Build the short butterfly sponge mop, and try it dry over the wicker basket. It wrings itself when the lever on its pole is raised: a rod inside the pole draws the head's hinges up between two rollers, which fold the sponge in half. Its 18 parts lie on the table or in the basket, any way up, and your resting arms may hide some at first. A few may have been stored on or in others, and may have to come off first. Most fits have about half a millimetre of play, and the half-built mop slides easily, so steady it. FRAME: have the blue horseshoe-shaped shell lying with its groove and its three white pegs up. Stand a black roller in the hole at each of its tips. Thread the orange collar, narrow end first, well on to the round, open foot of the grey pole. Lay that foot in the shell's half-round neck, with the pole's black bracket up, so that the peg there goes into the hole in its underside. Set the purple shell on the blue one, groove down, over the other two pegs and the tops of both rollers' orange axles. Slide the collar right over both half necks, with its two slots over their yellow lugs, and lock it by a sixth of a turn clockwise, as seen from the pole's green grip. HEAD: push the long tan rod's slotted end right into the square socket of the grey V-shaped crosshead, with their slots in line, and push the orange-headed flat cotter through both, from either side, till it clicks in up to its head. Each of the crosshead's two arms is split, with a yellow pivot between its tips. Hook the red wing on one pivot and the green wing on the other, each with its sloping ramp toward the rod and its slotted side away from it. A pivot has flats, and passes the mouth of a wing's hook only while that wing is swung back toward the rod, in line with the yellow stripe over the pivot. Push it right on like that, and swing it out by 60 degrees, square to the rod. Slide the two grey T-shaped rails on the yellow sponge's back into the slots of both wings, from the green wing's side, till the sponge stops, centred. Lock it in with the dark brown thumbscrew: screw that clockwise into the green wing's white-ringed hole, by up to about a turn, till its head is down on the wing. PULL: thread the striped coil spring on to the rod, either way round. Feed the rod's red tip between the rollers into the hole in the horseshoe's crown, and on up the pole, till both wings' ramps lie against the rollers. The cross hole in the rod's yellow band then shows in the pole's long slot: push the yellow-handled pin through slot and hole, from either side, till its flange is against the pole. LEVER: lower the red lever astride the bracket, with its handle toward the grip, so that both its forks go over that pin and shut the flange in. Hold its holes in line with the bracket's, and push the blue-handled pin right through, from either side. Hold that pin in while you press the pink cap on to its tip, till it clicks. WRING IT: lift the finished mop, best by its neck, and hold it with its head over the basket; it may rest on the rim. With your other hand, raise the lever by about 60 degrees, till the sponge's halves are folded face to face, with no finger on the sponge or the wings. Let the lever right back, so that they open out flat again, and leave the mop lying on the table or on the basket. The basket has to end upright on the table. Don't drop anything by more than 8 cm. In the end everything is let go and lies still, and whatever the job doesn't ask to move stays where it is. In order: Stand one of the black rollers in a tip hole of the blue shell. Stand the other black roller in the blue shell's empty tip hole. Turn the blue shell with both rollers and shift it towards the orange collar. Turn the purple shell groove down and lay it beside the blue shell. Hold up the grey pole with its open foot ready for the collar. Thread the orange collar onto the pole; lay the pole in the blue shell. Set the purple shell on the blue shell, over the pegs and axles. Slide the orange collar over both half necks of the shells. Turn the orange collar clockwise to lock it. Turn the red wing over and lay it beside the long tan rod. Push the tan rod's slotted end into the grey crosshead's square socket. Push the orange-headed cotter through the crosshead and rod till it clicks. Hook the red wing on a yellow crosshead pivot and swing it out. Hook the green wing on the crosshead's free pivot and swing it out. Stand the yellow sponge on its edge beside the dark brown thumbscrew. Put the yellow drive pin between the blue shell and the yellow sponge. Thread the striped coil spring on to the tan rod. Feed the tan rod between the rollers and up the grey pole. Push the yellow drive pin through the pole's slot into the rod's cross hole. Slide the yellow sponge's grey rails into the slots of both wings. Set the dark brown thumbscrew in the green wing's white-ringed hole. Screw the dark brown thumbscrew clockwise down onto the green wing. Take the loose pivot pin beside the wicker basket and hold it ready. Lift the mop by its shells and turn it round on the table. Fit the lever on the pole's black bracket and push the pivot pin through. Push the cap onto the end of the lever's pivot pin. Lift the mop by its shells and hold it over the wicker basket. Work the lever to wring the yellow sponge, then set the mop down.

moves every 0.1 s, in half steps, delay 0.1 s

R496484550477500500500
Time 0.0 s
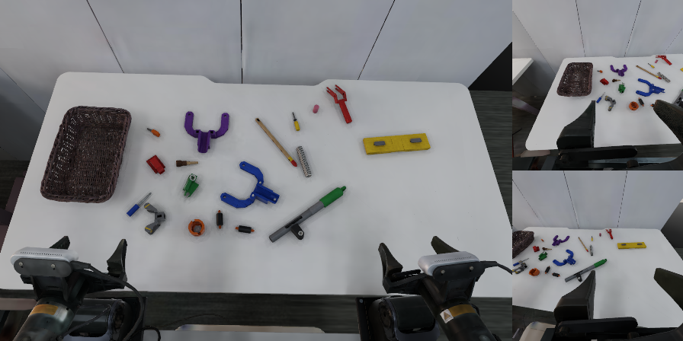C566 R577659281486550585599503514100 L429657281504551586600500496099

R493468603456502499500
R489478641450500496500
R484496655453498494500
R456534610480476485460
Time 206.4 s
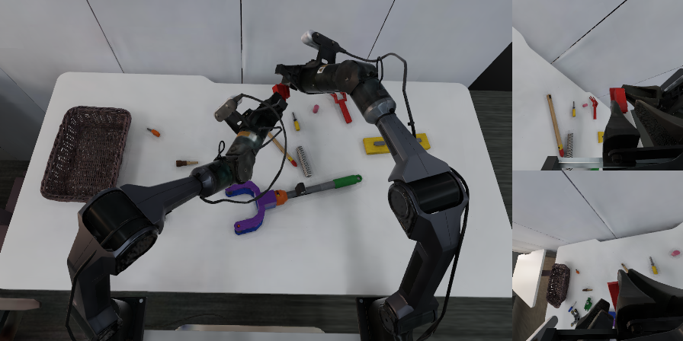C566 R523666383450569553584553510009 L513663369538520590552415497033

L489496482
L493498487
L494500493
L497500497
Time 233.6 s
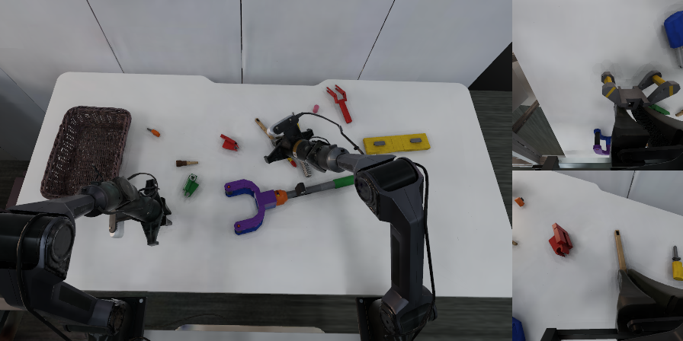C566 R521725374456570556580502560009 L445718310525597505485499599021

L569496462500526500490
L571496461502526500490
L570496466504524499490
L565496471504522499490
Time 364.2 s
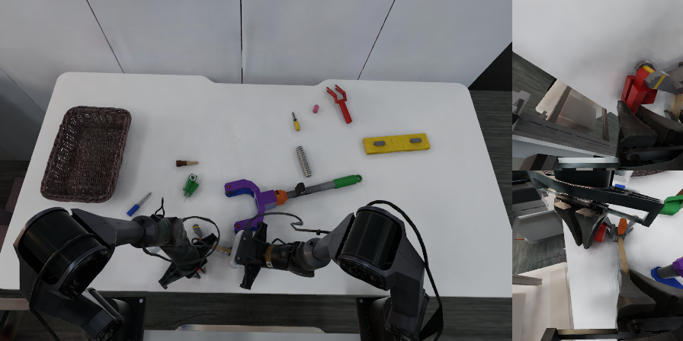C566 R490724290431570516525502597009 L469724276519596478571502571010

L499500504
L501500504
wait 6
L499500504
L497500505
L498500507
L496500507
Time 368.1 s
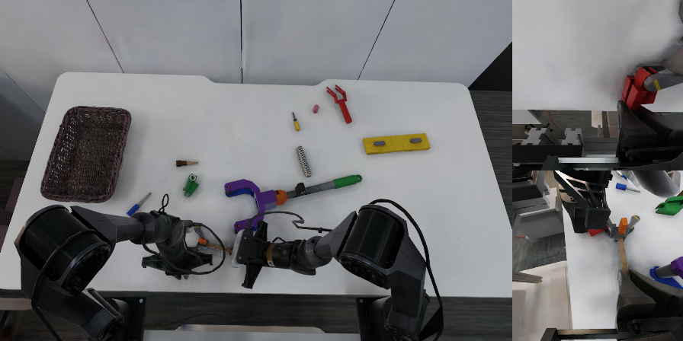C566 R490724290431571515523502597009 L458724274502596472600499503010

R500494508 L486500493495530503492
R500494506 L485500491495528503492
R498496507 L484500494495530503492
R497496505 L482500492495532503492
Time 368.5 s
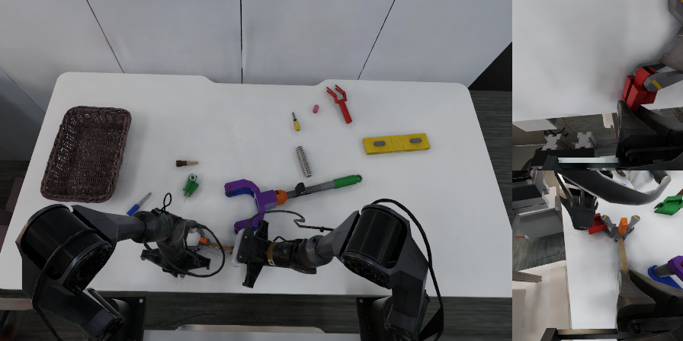C566 R491723290431571515523502597009 L456724275497596473599499486010

R497496505 L483500492495530503492
R497496505 L489500490495520503492
R497496505 L493500487495508503492
R497498503 L496500485495502503492
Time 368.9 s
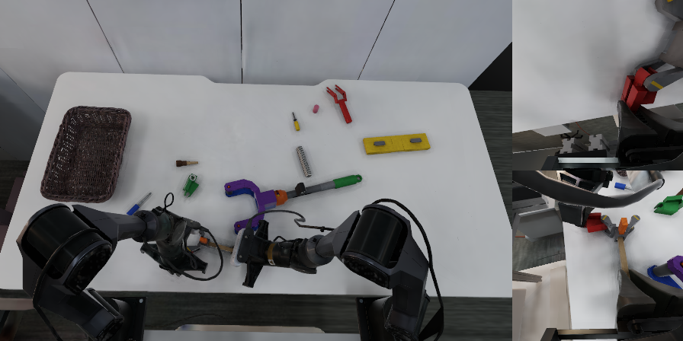C566 R491723291431571515523502597009 L454724276493596474596499471010

R497498503 L496500485493500504492
R497498503 L498500484493498504492
R497498503 L498500484495498503492
R497498503 L496500485495500503492
R497498503 L497500486495498503492
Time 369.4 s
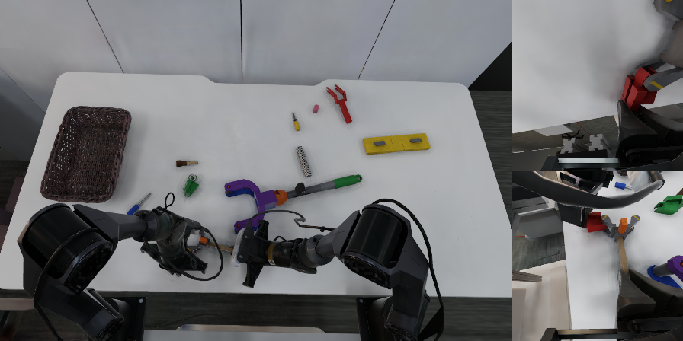C566 R491723291432571515523502597009 L454724275493596474596499471010

R497496503 L497500488
R497496503 L498500490
R497496505 L498500492
R497496505 L496500493
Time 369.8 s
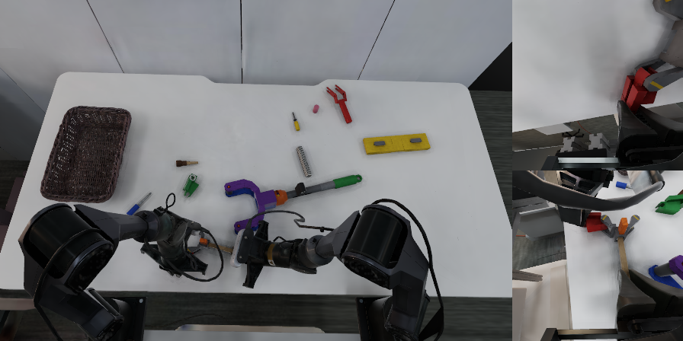C566 R491724290432572514522502597009 L454724275492596473596499471010

R497496505 L497500495
R497496505 L497500495
R497496505 L497500495
R497498505 L497500495
R497498505 L497500495
R499498504 L497500497
R499498504 L497500497
R499498504 L497500497
R499498504 L497500497
R499498504
R499498502
R499498502 L498500499500500500516
R499498504 L500500498500500500516
L500500498500500502511
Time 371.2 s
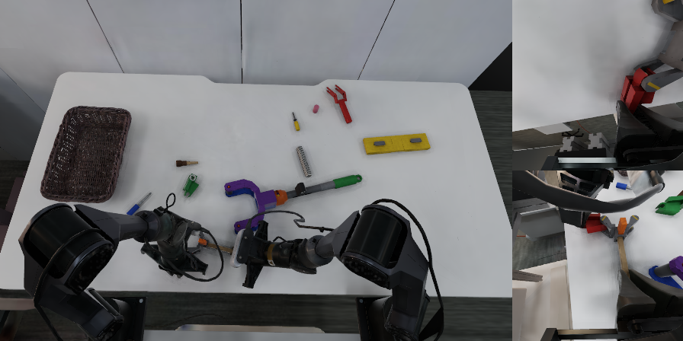C566 R491723290431571514522502597009 L455724275493596473596499471018

hold
hold
hold
hold
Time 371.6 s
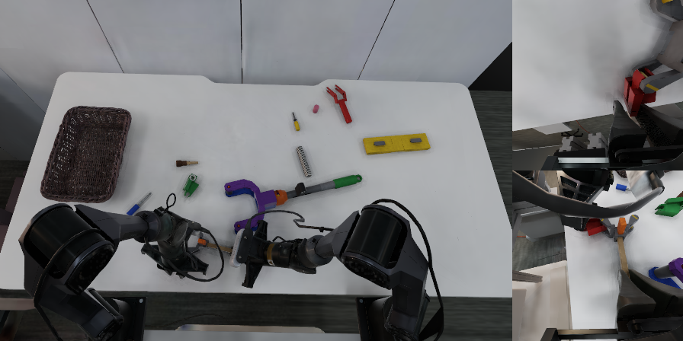C566 R490723290431571514522502597009 L455724275493596473596499472024

hold
hold
hold
hold
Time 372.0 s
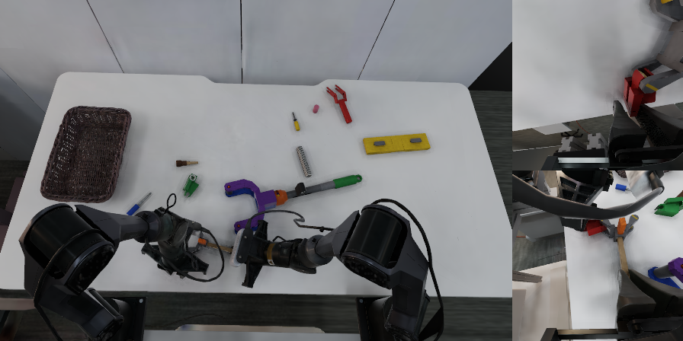C566 R490723291431571515522502597009 L455724275493596473596499472024

hold
L499474502
L500446506
L502432516508478490508
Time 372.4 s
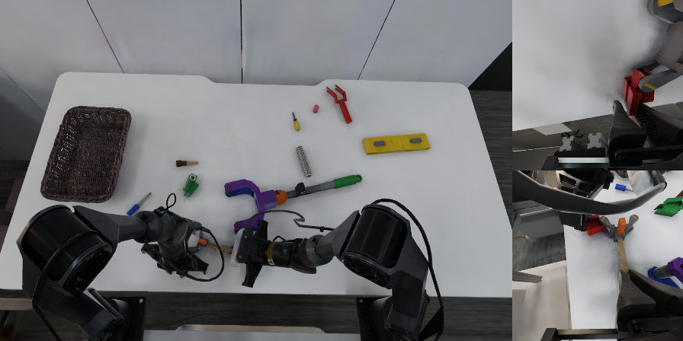C566 R490723291431571515522502597009 L455722275493596474596499471024

L502430522516454481508
L503440528524436473516
L504450524525426469512
L505460526526420466505
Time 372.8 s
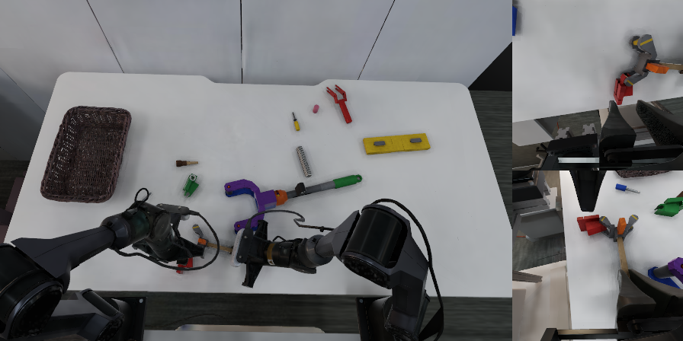C566 R490723291431571514522502597009 L456711282508599487599491493041

L507464533526418466500
L508468539523416467500
L509470543520416466500
L508478547514414465500
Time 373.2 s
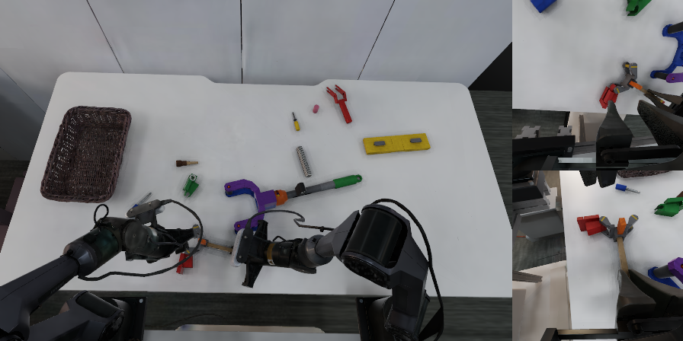C566 R490723291431571514522502597009 L457704288527596510590471533043

L507482550509412465500
L508488554504412466500
L506490556501412465500
L504496548495416466500
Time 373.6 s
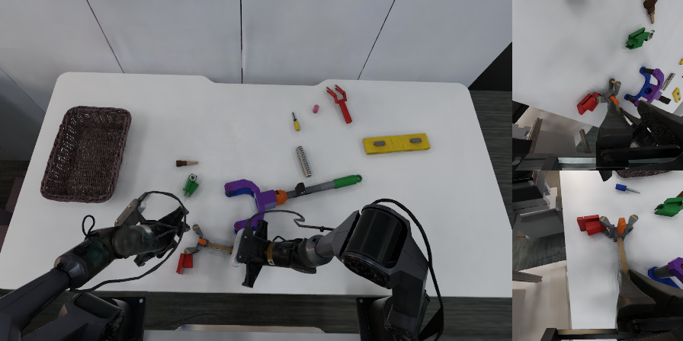C566 R490723291431571514522502597009 L459701298534589532558454567043

L503502536490424468500
L501506529486428469500
L501508527486430471500
L502508539503454487500
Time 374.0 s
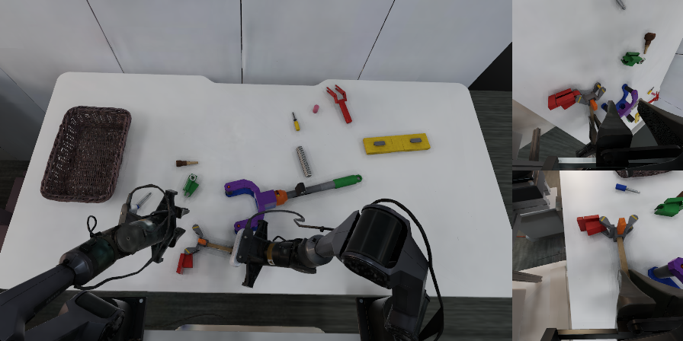C566 R490723291431571514522502597009 L459699306533583544515449585043

L503506551518476506500
L504504563510450491500
L506502571497412466500
L506504573495398456500
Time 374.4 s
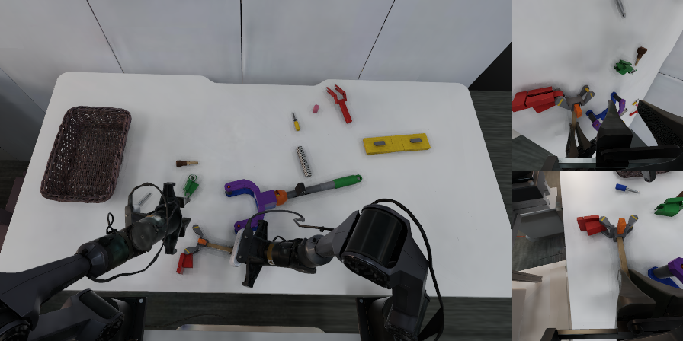C566 R490723291431571514522502597009 L460700314525580555491445583043

L504510571500400461500
L501518570505408470500
L499524568508408473500
L499532566509408477500
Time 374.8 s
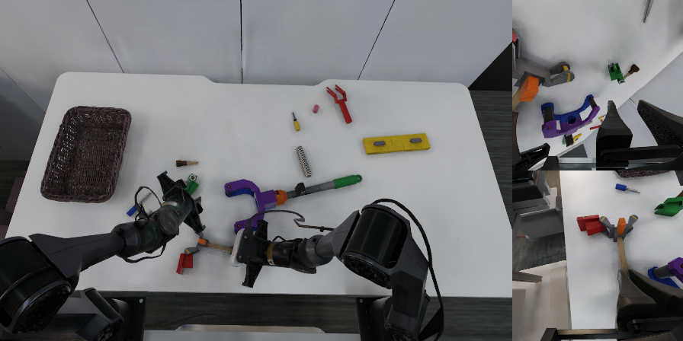C566 R491723291431571514522502597009 L461702326508576565439452563043

L498538563509408479500
L495530538507438486500
L491518515502466493500
L492508500500488500500
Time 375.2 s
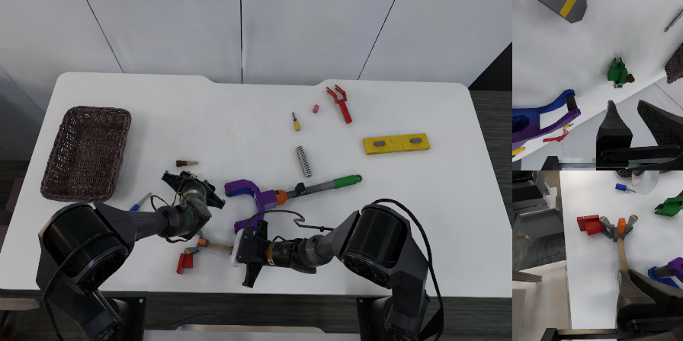C566 R491723291431571514522502597009 L461707335487572568414458528043

L495506497
L495506497
L495506497
L498504499
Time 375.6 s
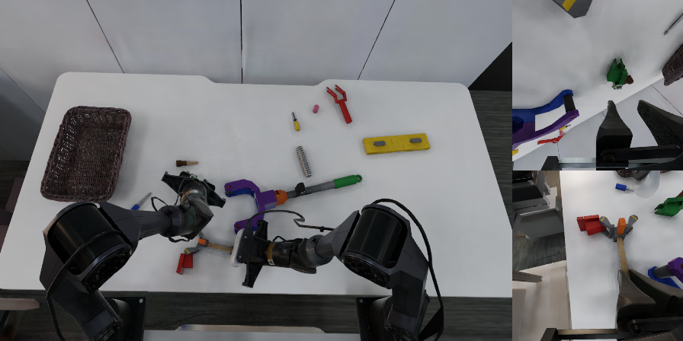C566 R491723291431571514522502597009 L461707335485572568413458526043

hold
hold
hold
hold
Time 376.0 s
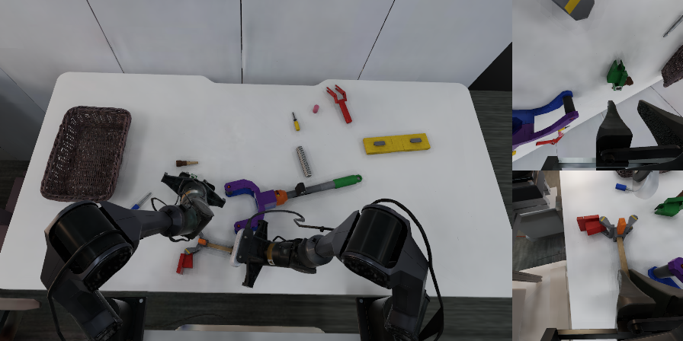C566 R491723291431571514522502597009 L460708335485572567413458525043

L496516516
L494530526
L493532531500500498500
L495528530
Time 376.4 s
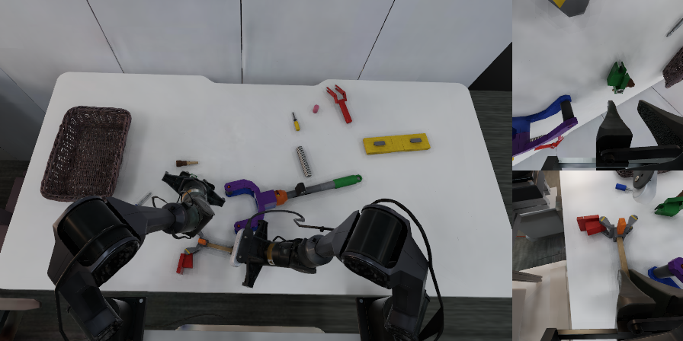C566 R491723291431571514522502597009 L459712338483572567414457525043

L500524525
L501522520
L502518514
L501514512
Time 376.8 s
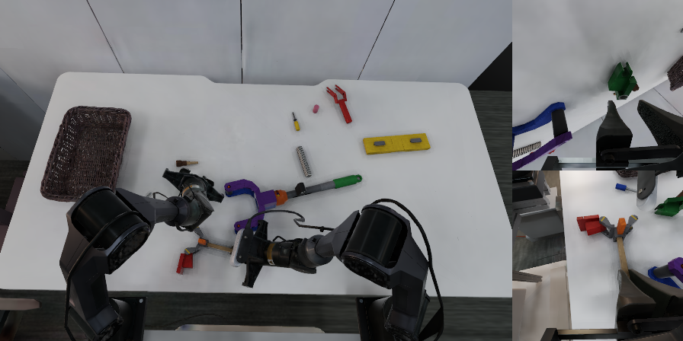C566 R491723291431571514522502597009 L458715341483572567413457525043

L501514512
L502514514
L502514514
L501514512
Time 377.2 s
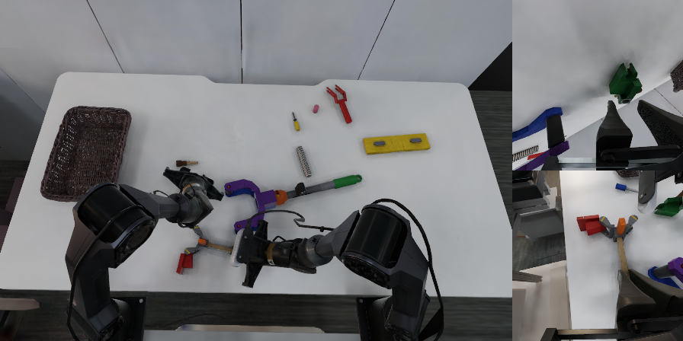C566 R491723291431571514522502597009 L458717343484572567413457525043

L502510508
L503506503
L504502501
hold
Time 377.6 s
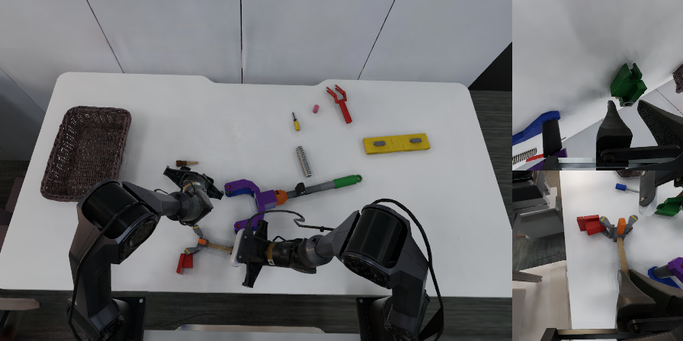C566 R491723290431571514522502597009 L458718344484572567413457525043

hold
hold
hold
L500500502500500498460
L500500502500500498460
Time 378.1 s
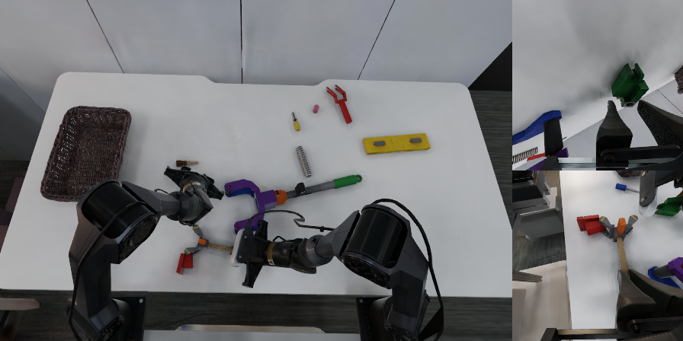C566 R491723290431571514522502597009 L458719344485573567413458526036

L500500500500500500473
L500498500500500500484
L500498500500500500484
L500500500500500500484
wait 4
L501474498
L501448498498504499490
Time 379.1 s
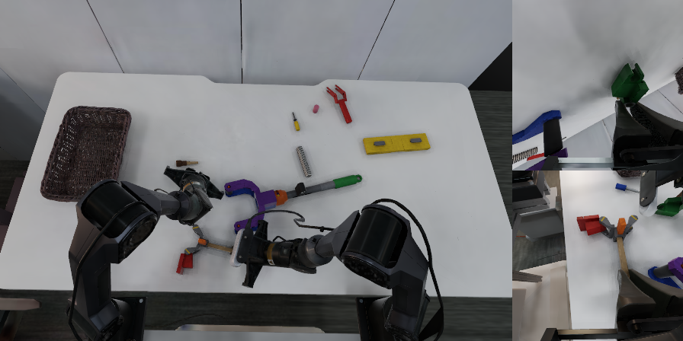C566 R491723290431571514522502597009 L458718344485573567413458526018

L512446482489530497490
L522460465478554493490
L527482452471572493490
L531494443470580495490
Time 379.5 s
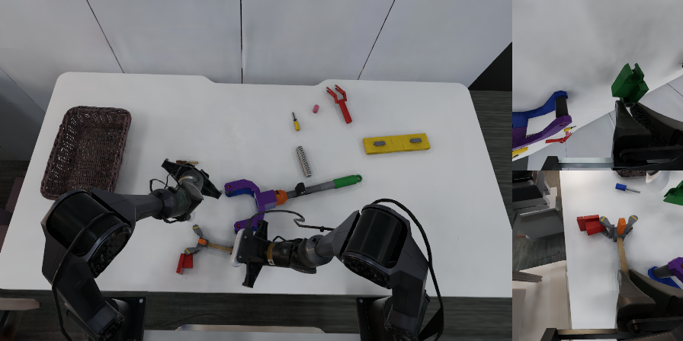C566 R491723290431571514522502597009 L461711342499578563417465543018

L535496442472584495490
L534494440474586496490
L534494440476588496490
L535492443478588495490
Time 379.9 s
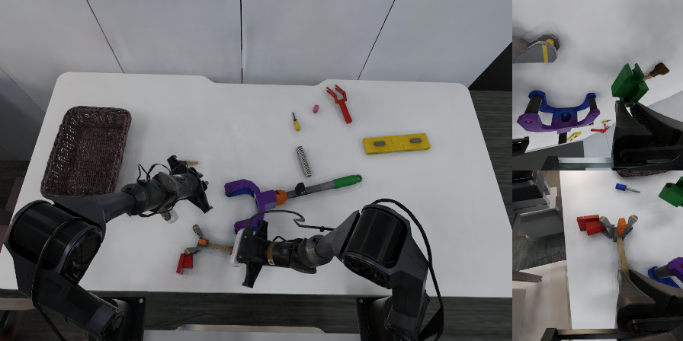C566 R491723290431571514522502597009 L466710334527586543444478580018

R494492501500504500491 L534488448482588494490
R486486503500510500491 L532488446482588494490
R470486510500524500491 L529494445481588497490
R453486518502536501491 L527496445481588497490
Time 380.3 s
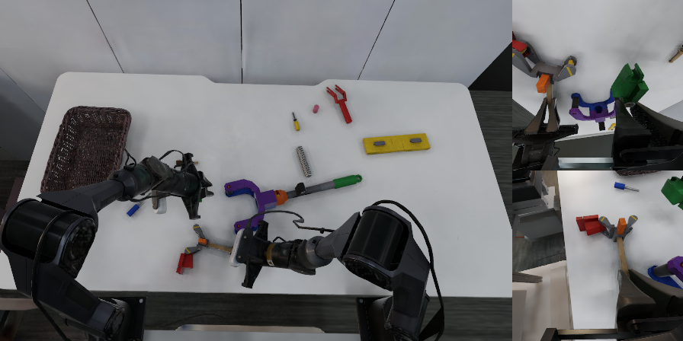C566 R490723290432572516526502597009 L473708327545588516488489599018

R444488523502542501491 L523498446481588499490
R444492525502544500491 L520496449483586498490
R448498522500546498491 L511498464487558499490
R447500520499546496491 L504500476492532500490
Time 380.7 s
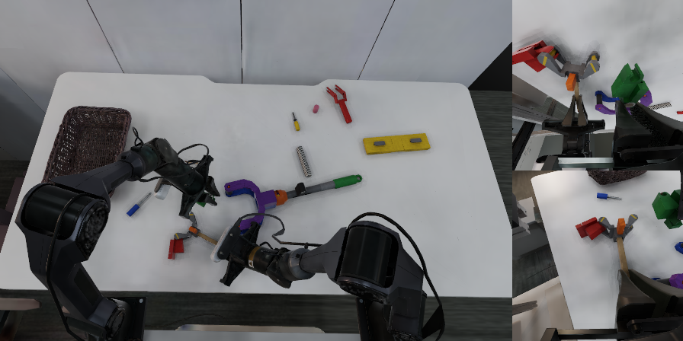C566 R482721293438571532547501588009 L477707320547587486533497594018

R449502519499546496491 L502502485496512499490
R449502517499544496491 L503504489498506499490
R451502517499544496491 L504504491
R453502516501544496491 L502504491
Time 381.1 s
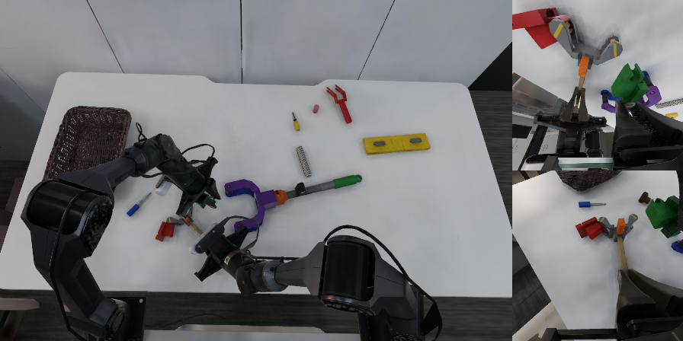C566 R473721296449573547569501573009 L477707319546587481541499591018

R469508514501530496491 L502520493
R484516510503518497491 L503536495
R493514506501508498491 L503550495
R494506501 L502554500
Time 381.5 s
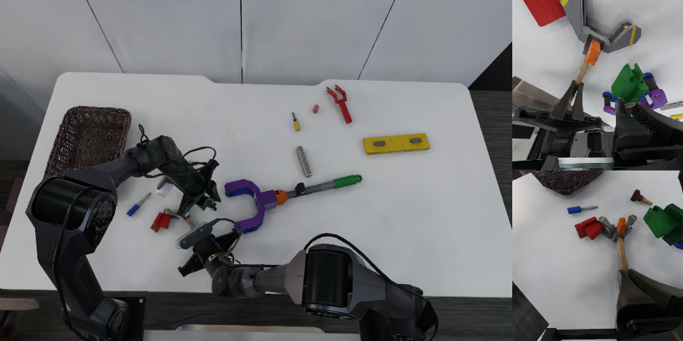C566 R469723298459573554579500561009 L478710318545587479543500590018

R494502500 L502550501
R496502501 L502544501
R496502501 L500528502
R496502501 L500516502
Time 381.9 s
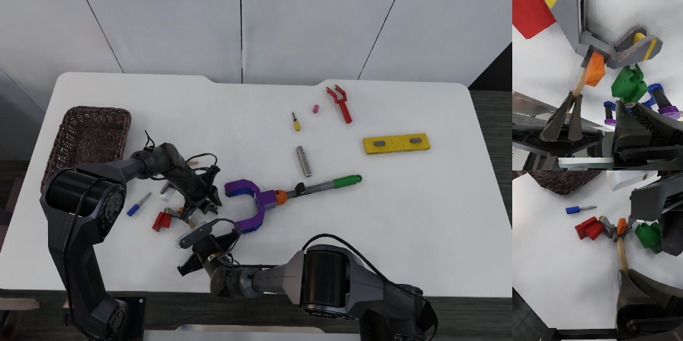C566 R468723298459574554580500559009 L478718318545586478543500590017

L500506502
hold
hold
hold
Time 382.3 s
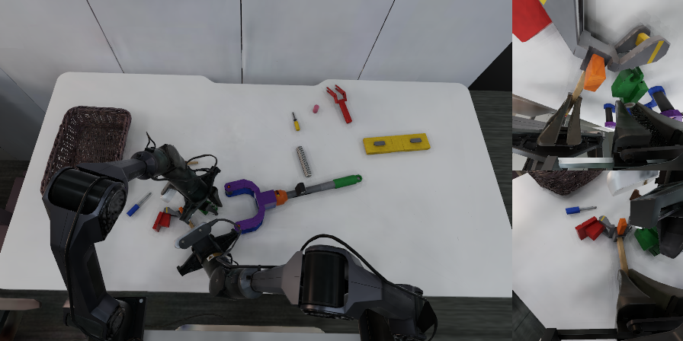C566 R468723298460573555580500559009 L478719318545586479543500590017

hold
hold
hold
hold
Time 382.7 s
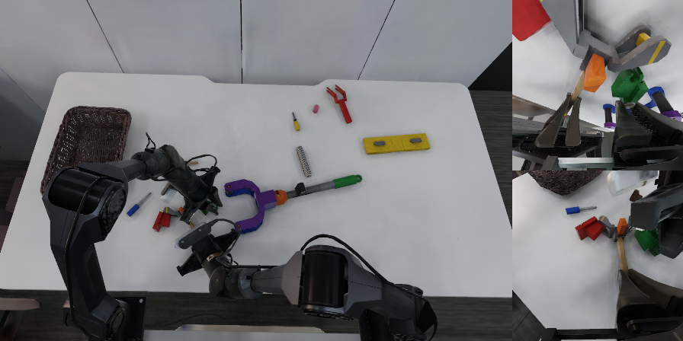C566 R468723298460573555580499559009 L478719318546587479542500591017

hold
L497502503498498500490
L491502506498496500490
L488502509496494501490
L487502514496494501490
L490500511498494500490
L494500508
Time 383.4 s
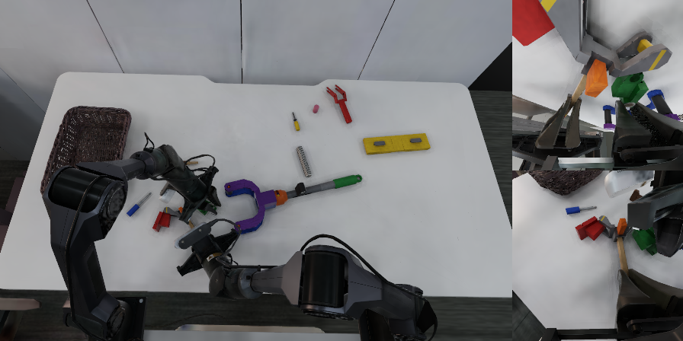C566 R468723298460573555580499560009 L477720318546586479541501591017

L495500505
L495500505
L495500505
L497500505
L499500504
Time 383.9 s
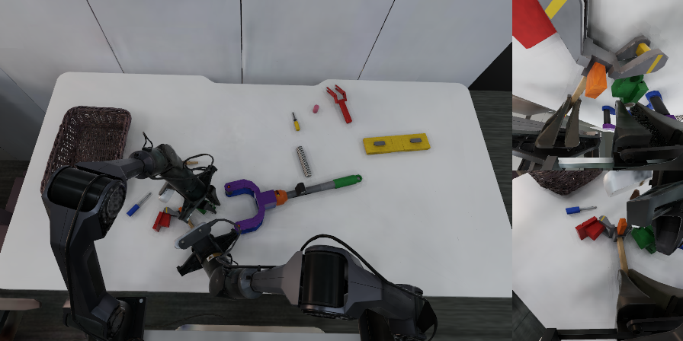C566 R468723298460573555580499560009 L476720319546586479539501592017

L499500502
hold
hold
hold
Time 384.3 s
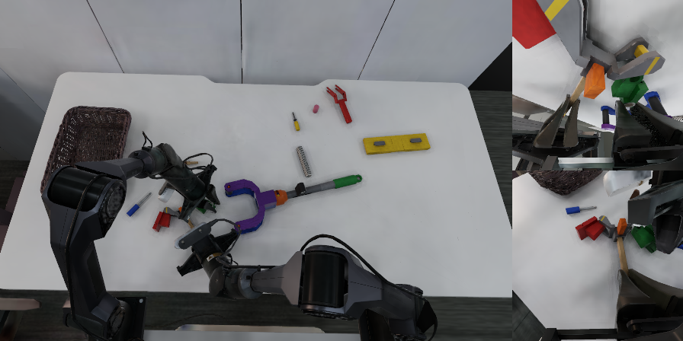C566 R468723298460573555580499560009 L476720320546586480538501592017

hold
L498498500
L495498505
L495498503
L495498503
L496498501
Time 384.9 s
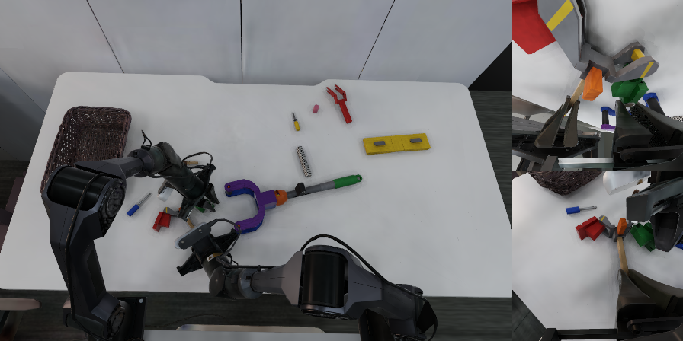C566 R468723298460573555580499560009 L475720320546586480539501592017

L496500501
L496500501
L496498501
L496498501
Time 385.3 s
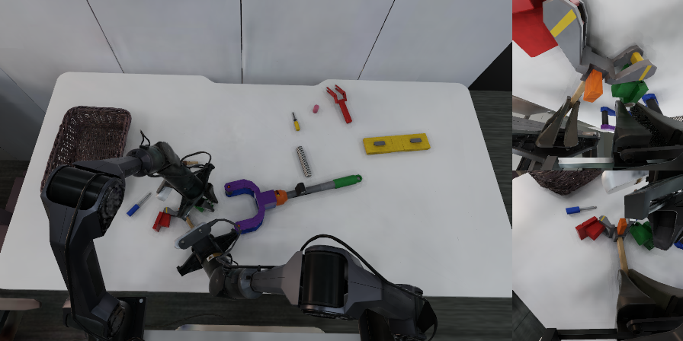C566 R468723298460573555580499560009 L474720321546586480538501592017

L496498501
hold
hold
hold
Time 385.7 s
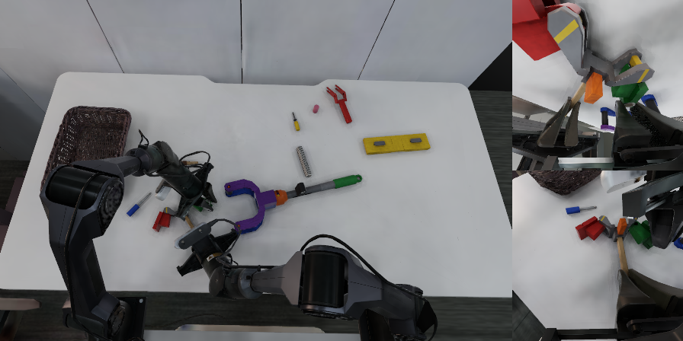C566 R468723298460573555580499560009 L474720321546586480538501592017

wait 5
L497500503
L493500504
L489500505
L489500505
L488500503
L490498502
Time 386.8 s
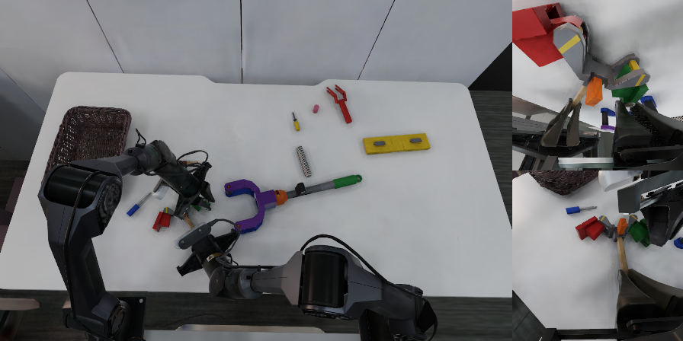C566 R468723298460573555580499560009 L472720321546586480539501592017

L490498502
L488498503
L492498502
L494500501
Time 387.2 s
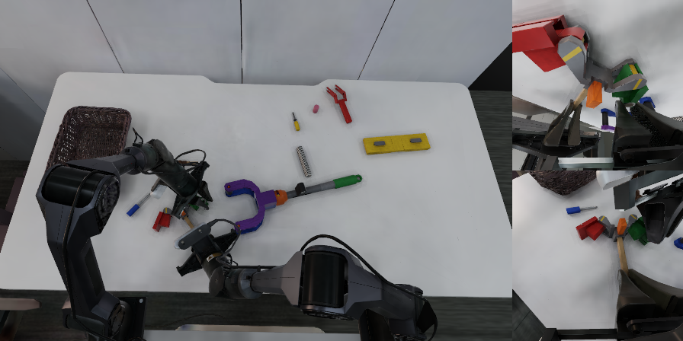C566 R468723298460573555580499560009 L471720322546586479539501592017

L497500503
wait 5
L501500512502478501490
L505502521504458501490
L504502532502440501490
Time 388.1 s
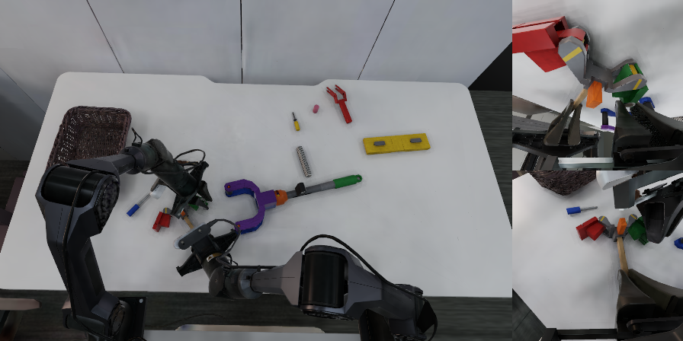C566 R468723298459573555580500560009 L471720322547586481536502593017

L505500536502432500490
L501498537500428500490
L497500538500428500490
L493500537500428500490
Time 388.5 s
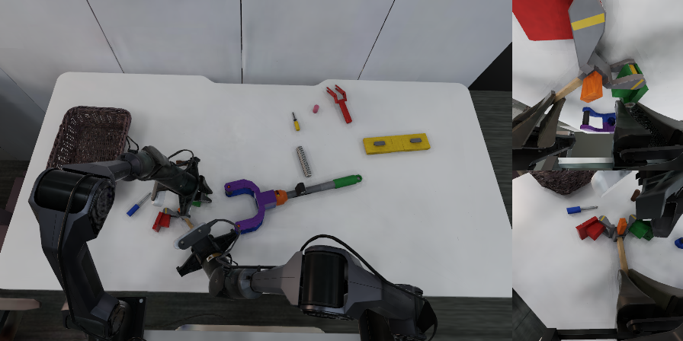C566 R468723298459573555580500560009 L471720328550587498502501600018

L491500535500430500490
L486500535500430500490
L484500533500430500490
L481500530500430500490
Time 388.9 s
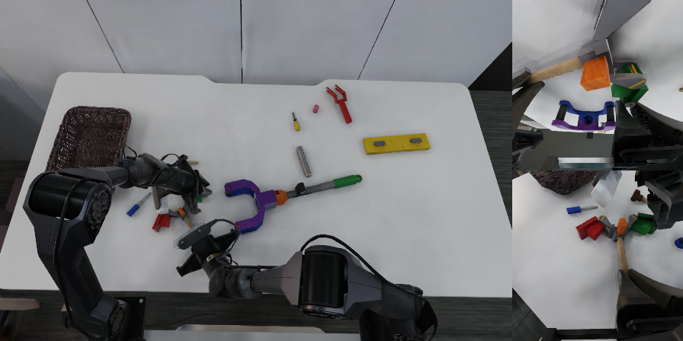C566 R468723298459573555580500560009 L469720333548586516465502594018

L476500529498430500490
L482500517499450502490
L487500507499472502490
L494500500500488502490
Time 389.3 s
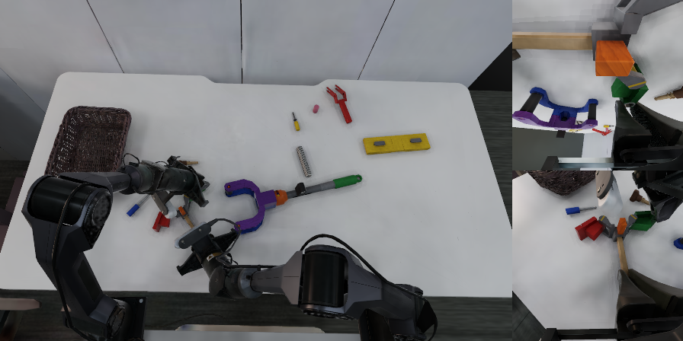C566 R468723298460573555580499560009 L466720338541586530438502578018

L495500497500494502490
L495500497
L495500497
L497500495
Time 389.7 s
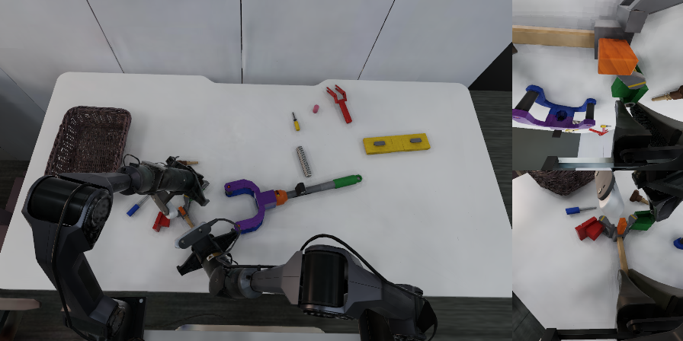C566 R468723298460573555580499560009 L465720338540586531435502576018

L499500496
hold
hold
hold
